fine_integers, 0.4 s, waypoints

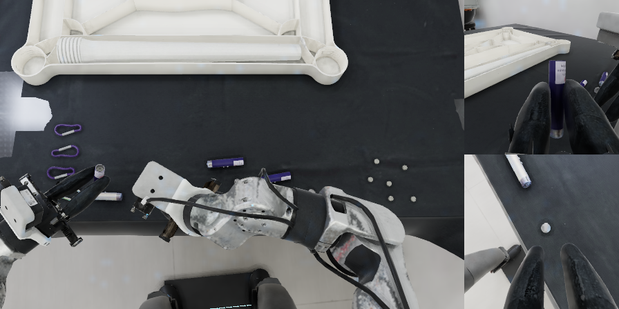R 260 61 58, 32 47 -83, 83 -56 0, 13. L 291 154 132, 56 -83 -5, -83 -56 3, 11. Camera 149 -8 719, 26 -5 -96, -11 -99 3
25966,6057,5770,-24387,-12982,-7561,1333,29106,15386,13156,16856,-8622,15811,1149

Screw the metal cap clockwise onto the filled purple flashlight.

25538,6517,5398,-24325,-12970,-7516,1444,29583,16631,13584,17037,-8544,16006,0
